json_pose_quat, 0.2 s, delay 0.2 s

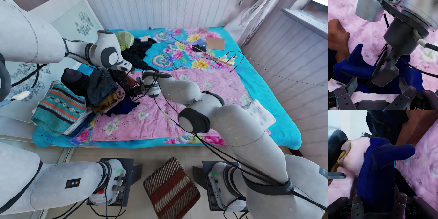R 563 373 108, -5 99 -17, 6 -16 -98, 55. L 563 338 170, -8 12 -99, -81 -58 0, 89. Camera 75 5 715, 48 3 -88, 3 -100 -2
{"right": {"position": [0.563, 0.373, 0.108], "rotation": [0.646, -0.762, -0.040, -0.002], "gripper": 0.055}, "left": {"position": [0.563, 0.338, 0.170], "rotation": [0.032, -0.887, 0.456, 0.064], "gripper": 0.089}}

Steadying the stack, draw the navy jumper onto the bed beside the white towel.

{"right": {"position": [0.561, 0.330, 0.099], "rotation": [0.657, -0.753, -0.042, -0.002], "gripper": 0.017}, "left": {"position": [0.566, 0.308, 0.164], "rotation": [0.033, -0.887, 0.456, 0.064]}}
